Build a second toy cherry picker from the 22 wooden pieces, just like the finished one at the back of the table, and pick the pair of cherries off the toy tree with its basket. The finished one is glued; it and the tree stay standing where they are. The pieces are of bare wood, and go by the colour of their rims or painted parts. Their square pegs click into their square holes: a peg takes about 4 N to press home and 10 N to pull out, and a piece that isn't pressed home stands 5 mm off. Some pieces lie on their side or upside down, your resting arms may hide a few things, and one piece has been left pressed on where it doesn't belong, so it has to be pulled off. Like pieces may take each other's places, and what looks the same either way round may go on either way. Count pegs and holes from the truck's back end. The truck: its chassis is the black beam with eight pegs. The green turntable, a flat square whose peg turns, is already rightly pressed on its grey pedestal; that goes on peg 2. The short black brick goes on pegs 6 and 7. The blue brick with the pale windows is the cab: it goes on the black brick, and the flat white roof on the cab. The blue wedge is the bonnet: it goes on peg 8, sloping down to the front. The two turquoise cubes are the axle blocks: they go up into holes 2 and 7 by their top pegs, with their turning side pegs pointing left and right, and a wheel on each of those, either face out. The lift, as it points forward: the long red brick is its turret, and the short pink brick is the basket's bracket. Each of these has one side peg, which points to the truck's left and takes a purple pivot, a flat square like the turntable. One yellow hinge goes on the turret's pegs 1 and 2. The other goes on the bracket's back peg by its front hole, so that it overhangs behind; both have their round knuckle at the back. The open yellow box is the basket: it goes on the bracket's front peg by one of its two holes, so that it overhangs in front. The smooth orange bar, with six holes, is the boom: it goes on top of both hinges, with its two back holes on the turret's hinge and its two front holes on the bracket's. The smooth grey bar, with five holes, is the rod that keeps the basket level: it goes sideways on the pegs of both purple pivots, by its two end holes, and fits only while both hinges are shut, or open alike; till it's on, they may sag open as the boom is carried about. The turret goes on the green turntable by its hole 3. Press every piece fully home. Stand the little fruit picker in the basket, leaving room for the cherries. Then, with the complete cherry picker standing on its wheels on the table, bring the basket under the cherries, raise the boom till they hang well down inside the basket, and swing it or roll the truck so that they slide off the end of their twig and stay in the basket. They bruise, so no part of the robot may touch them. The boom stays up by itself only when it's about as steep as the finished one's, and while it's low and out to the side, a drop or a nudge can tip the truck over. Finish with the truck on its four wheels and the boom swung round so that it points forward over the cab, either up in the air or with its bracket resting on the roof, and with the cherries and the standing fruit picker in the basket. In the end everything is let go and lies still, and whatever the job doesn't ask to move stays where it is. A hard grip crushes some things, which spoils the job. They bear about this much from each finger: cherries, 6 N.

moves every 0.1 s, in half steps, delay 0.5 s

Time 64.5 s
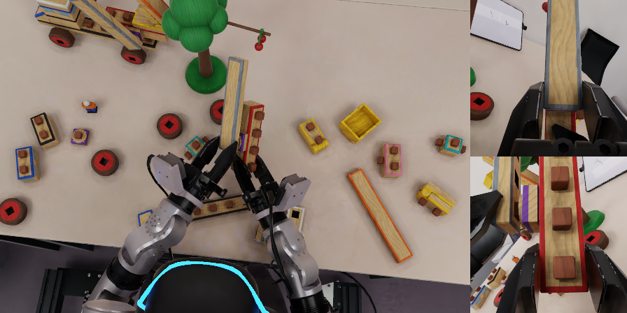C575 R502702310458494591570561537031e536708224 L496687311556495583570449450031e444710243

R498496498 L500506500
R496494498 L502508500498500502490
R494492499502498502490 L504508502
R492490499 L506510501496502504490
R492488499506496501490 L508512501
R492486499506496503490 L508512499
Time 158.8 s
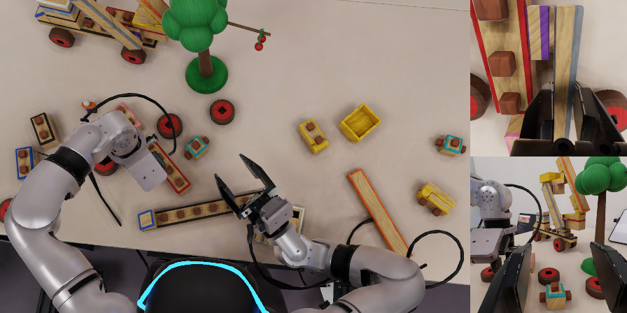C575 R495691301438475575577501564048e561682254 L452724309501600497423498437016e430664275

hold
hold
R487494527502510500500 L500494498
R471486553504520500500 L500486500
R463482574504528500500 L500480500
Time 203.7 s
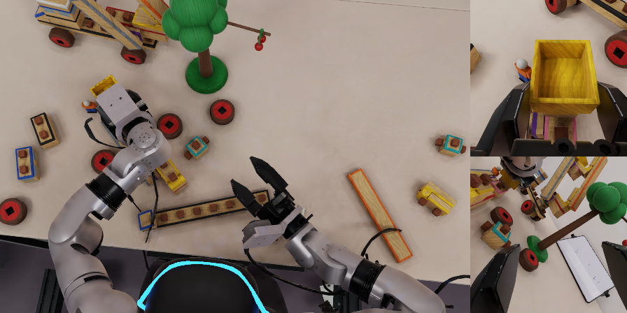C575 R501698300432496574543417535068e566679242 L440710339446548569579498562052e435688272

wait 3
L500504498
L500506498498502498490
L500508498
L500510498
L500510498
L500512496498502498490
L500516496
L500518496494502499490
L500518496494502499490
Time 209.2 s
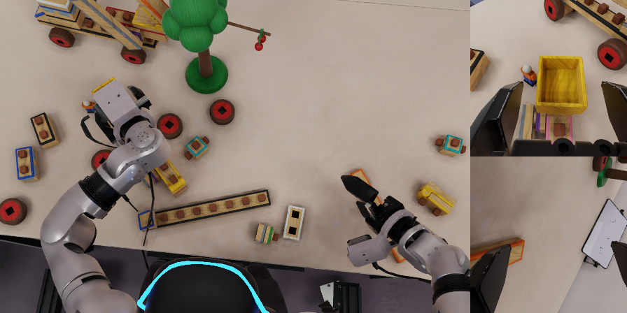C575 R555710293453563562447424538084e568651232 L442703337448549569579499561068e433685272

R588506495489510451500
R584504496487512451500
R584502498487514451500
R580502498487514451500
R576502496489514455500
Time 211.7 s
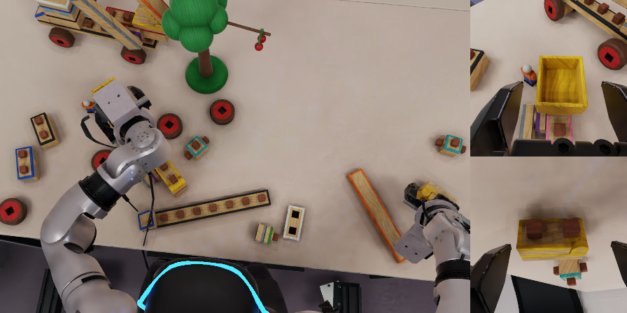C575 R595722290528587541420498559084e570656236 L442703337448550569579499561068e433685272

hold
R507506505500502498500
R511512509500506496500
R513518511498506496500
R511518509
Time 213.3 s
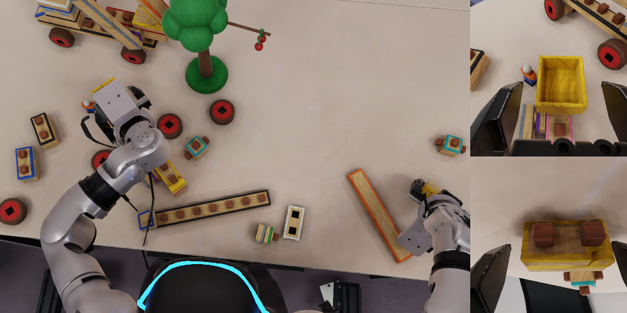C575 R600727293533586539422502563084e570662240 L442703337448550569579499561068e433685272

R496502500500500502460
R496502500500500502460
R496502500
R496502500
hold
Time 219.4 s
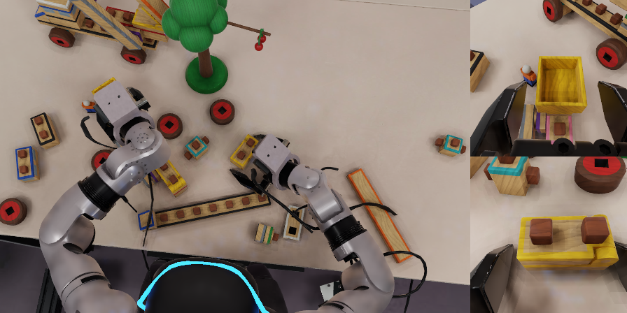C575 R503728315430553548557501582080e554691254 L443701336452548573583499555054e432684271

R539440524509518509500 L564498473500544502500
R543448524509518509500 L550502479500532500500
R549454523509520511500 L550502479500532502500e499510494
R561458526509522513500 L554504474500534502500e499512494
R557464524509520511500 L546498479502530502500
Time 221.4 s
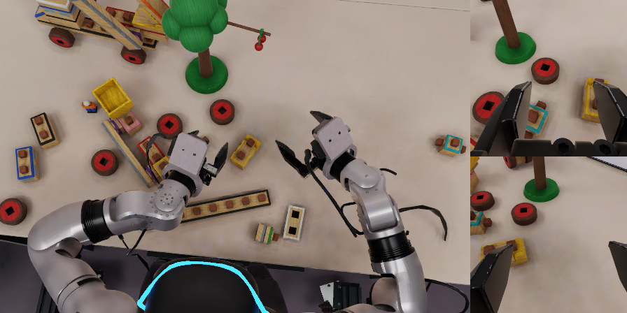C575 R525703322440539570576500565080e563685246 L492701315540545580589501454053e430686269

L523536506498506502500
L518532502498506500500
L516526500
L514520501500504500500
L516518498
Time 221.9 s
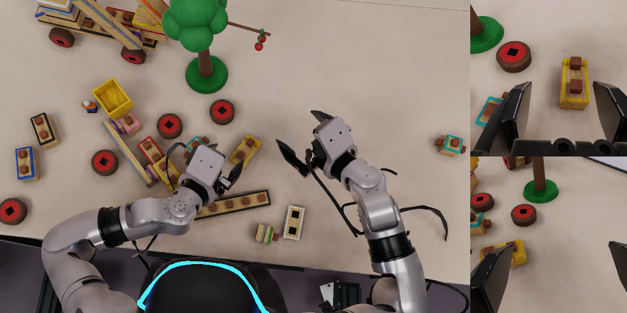C575 R526703322440539570576500565080e563685246 L498712313548547574584500446053e433691267

L514518499498504500500
L514518499
L512516499498506500500
L510510497
L508506495
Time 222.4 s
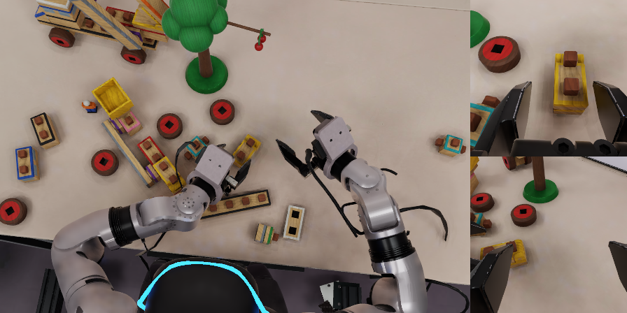C575 R526703322440539570576500565080e563685246 L501717314549548573583501444053e436694268

L508500495
L508500495
L506500495
L506500495
L504500498
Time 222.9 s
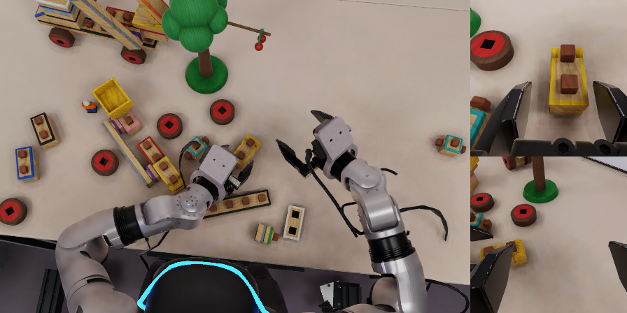C575 R526703322440539570576500565080e563685246 L503720315551549571581501442053e437694268

hold
hold
hold
hold
L507502509
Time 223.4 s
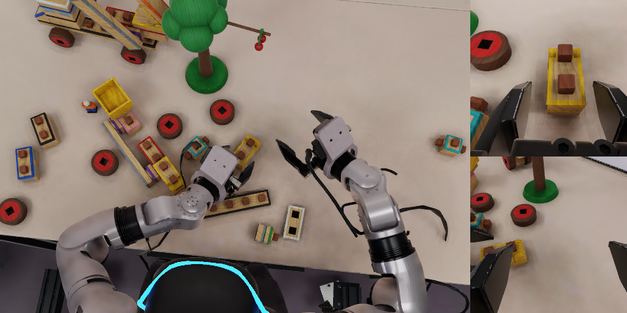C575 R526703322440539570576500565080e563685246 L503720314551549571581500441053e438694268

L514504517500502500500
L516508522
L512512521
L508512517
L505508514
L505506514
L507508513
L505508514
L505506512
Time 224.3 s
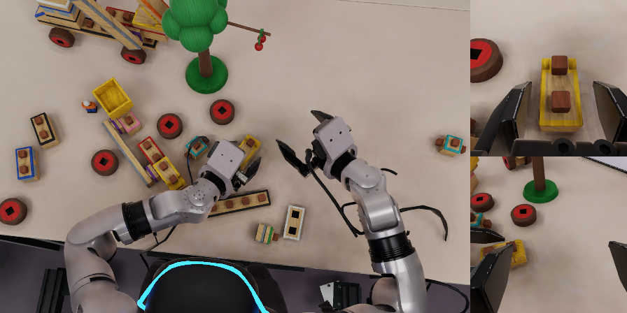C575 R526703322440539570576500565080e563685246 L507721317552548570580500440053e441695269

L503504508
L503502506502500500460
L500500504502500500460
L500498502500500500460
L500498500500500500469
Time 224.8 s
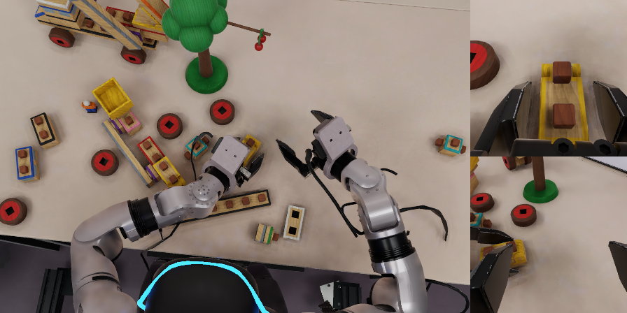C575 R526703322440539570576500565080e563685246 L508723320552549570580500440053e443695270

L500500500500500500469
L500498500500500498469
hold
hold
hold
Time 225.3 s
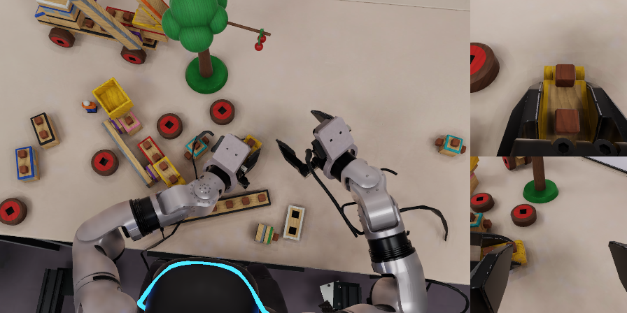C575 R526703322440539570576500565080e563685246 L508723320552548570580500440031e443695271

hold
L491458511502492496490
L484416520503482492490
L471402533507470487490
L466412538508464483490
L450442541506458483490
L442456540506456483490
L433476537504456483490
L429488535505456485490
L423492532503456488490
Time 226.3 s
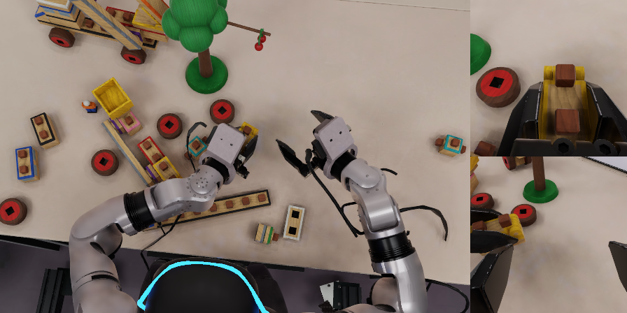C575 R526703322440539570576500565080e563685246 L505709325545542579588497452031e442693272

L417490530503452488490
L414490521501454490490e494516482
L409490513499454490490e494516482
L439490508499470494490
L438486506499470494490
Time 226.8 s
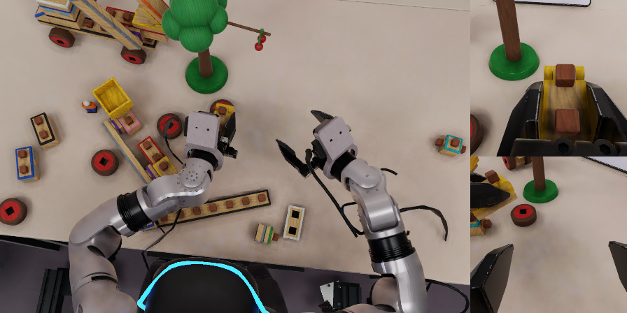C575 R526703322440539570576500565080e563685246 L491704332522536591597487482031e441694270

L428490503497466494490
L440496500498472496490
L437500496495470494490
L429502491493466495490
L439502492495472494490
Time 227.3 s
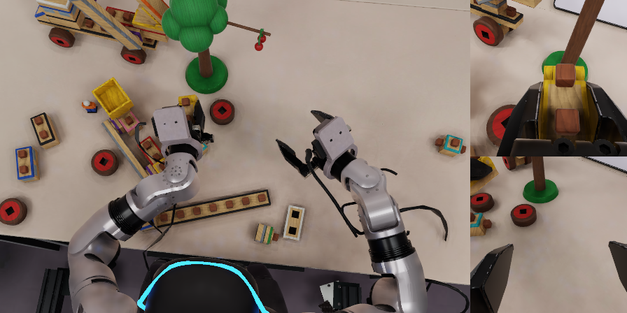C575 R526703322440539570576500565080e563685246 L476703335498536593598481510031e440697267

L440504488496474496490
L442510484494472497490
L440510482494472497490
L452514487494478497490
L463520490496484498490e504516483
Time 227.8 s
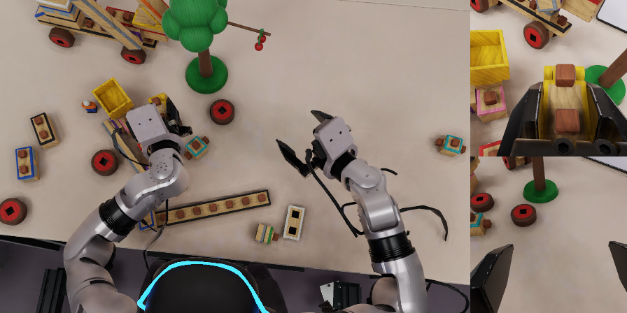C575 R526703322440539570576500565080e563685246 L461702334477540589591478534031e438697265

L471522493496486498490e508518483
L473518495498488502490
L476510496500490504490
L481512496498494502490
L485512495498494502490
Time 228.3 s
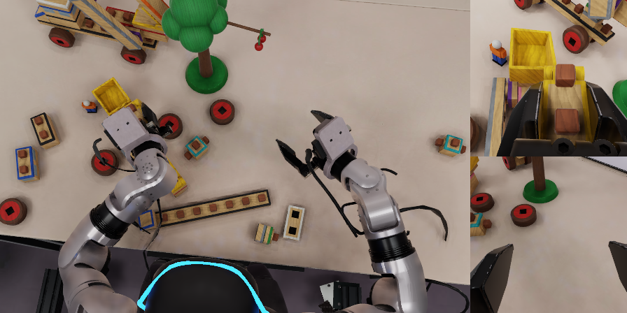C575 R526703322440539570576500565080e563685246 L451705331465545582584476549031e436698263

L485514495498494502490
L483514496498492502490
L490510497
L494506499e508508495
L496504498
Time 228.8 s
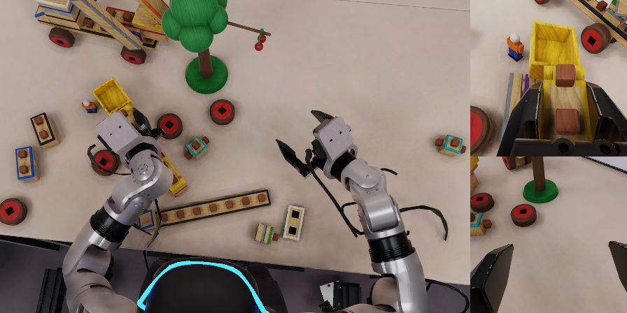C575 R526703322440539570576500565080e563685246 L447708330459546579580477555031e437700260

L498502498
hold
hold
hold
hold
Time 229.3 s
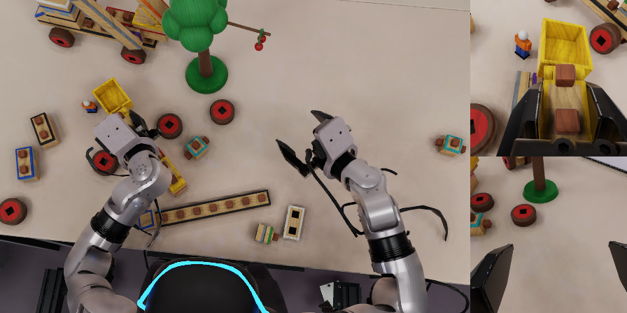C575 R526703322440539570576500565080e563685246 L445710330457547577578476558031e437701260

hold
hold
hold
hold
L500506500
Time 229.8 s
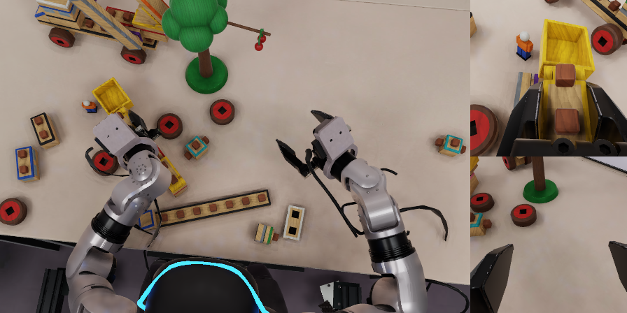C575 R526703322440539570576500565080e563685246 L445710330456546577578477558031e438702259

L498512502498502500490
L498516502
L498516502
L496516502
L498512502
L498508502
L500506500
L500506500
L502506500e512508495
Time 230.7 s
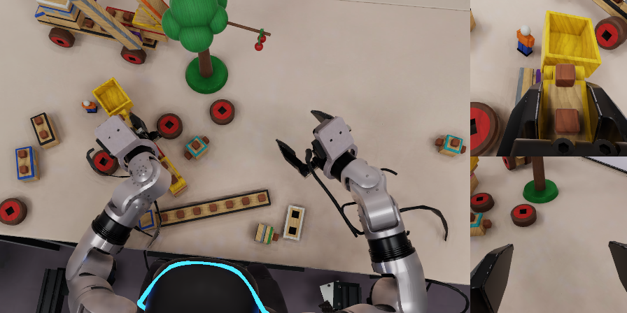C575 R526703322440539570576500565080e563685246 L445713329457547577579479557031e438702259

L500506500e512508495
L500506500
L496506502
L496506504
L497504506
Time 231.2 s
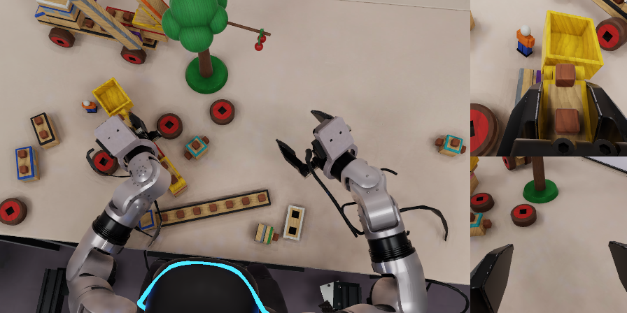C575 R526703322440539570576500565080e563685246 L444713330456546577579478558031e438702258

L497502508
L499502506
L502502504
L507502505
L511502507
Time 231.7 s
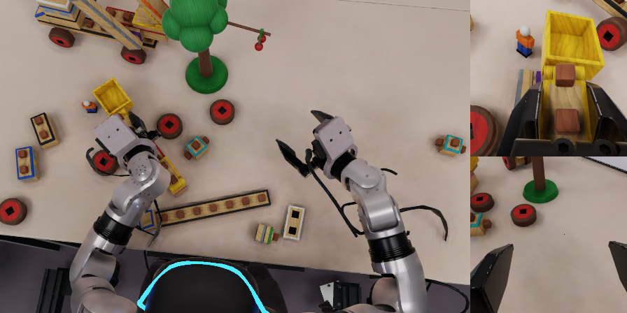C575 R526703322440539570576500565080e563685246 L444713331457546578579478557031e439703258

L511502505
L510502501
L508506501491500511490
L510506503484500520490
L510510503479500526490
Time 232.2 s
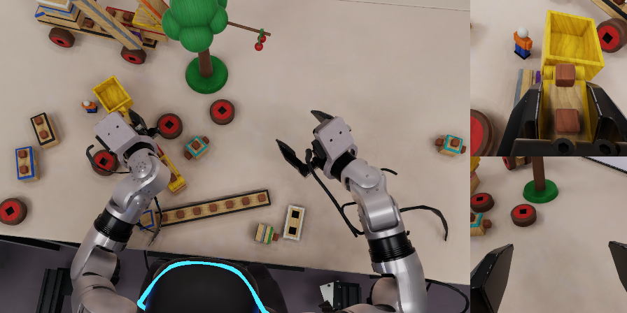C575 R526703322440539570576500565080e563685246 L444713332456546577579478558031e440702259

L508514501477500528490e528498519
L504516498484500520490e523504506
L495514494489500511490
L497514492492500503490
L497516492494500501490
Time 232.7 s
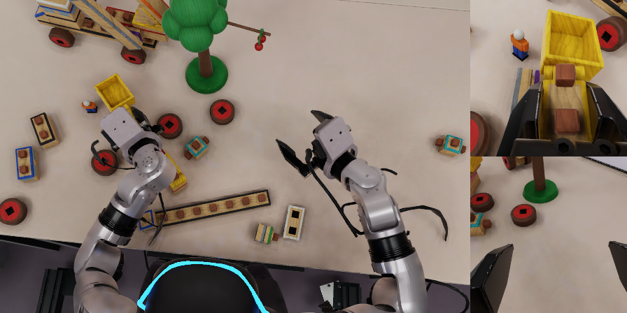C575 R526703322440539570576500565080e563685246 L446713333452547574580488559031e441702262

L499514494
L502514496
L500500500500500500490
hold
hold
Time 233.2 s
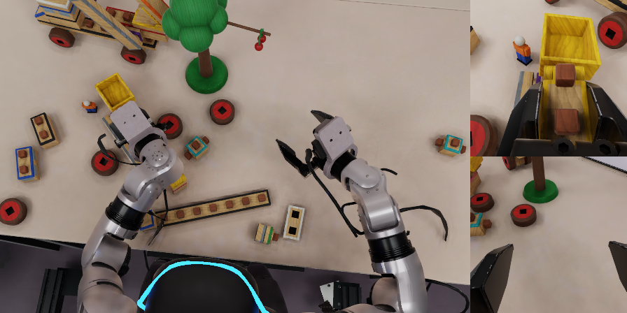C575 R526703322440539570576500565080e563685246 L445712333447546572580497560031e444701264

hold
hold
L504506502496504496490
L506508503491508495490
L500506502494508497490
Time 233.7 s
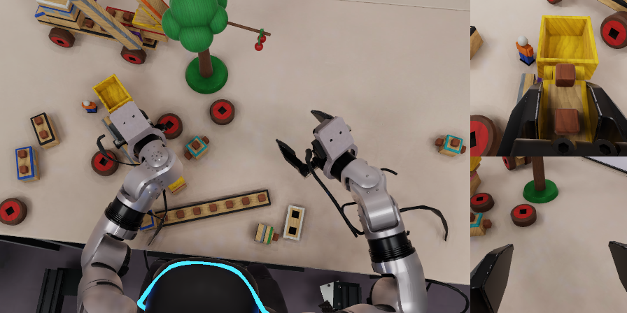C575 R526703322440539570576500565080e563685246 L445713333447546571580498560031e444701264

L496506496494506497490
L493504495
L494496499
L496496502
L500496504e516506500
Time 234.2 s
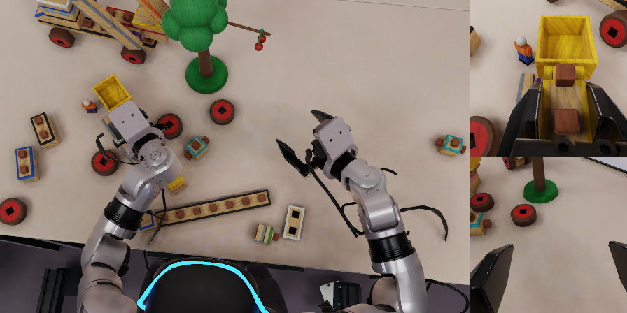C575 R526703322440539570576500565080e563685246 L446713333450548572582498558031e443701264

L505496508e521506504
L507496509
L507496509
L507496509
L503494506
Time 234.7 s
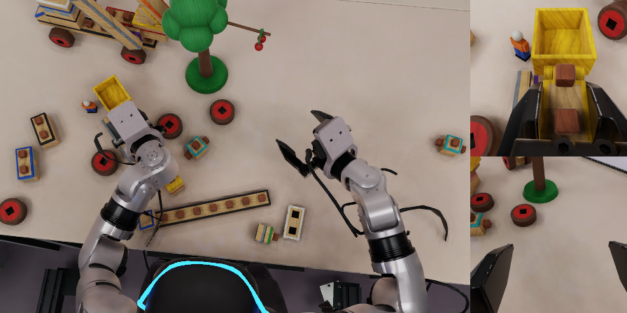C575 R526703322440539570576500565080e563685246 L445714333452550572582498557031e443701263

L500496502
L496494498
L491496495
L489496495
L487496495e505508491
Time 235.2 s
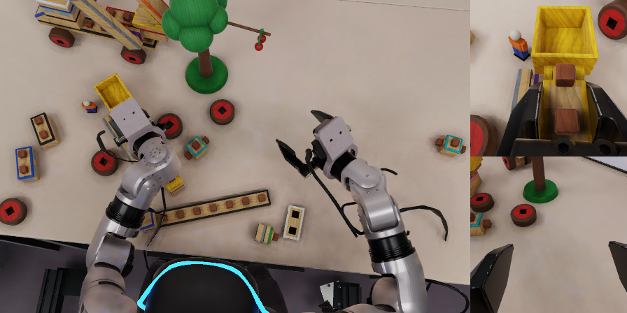C575 R526703322440539570576500565080e563685246 L446715334450550571582499558031e445702264

L492498499e510506495
L494498501
L498498502
L498498504
L498498504
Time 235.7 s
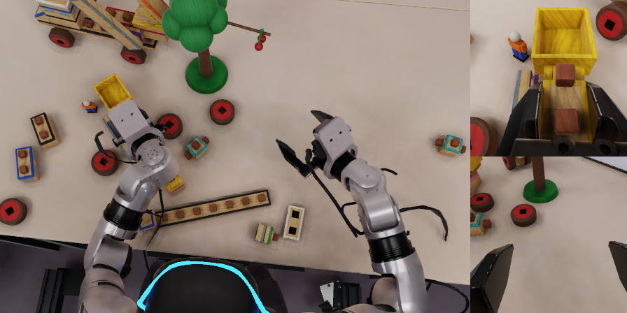C575 R526703322440539570576500565080e563685246 L446714334453550572583497556031e445702263

L498498504
L498496502
L500496502
L500494502
L500496502
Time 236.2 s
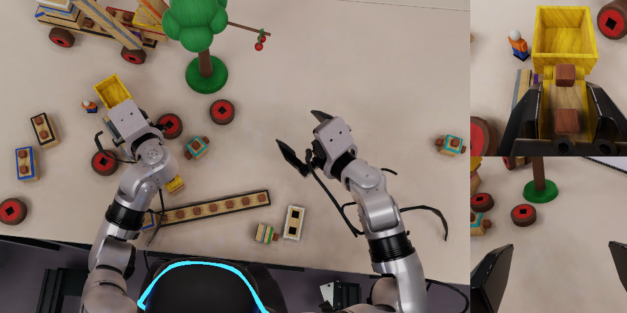C575 R526703322440539570576500565080e563685246 L445715334452551572582498557031e446703263

L500496502
hold
L500502500
L500506498
L502510498
L502514496498502500490
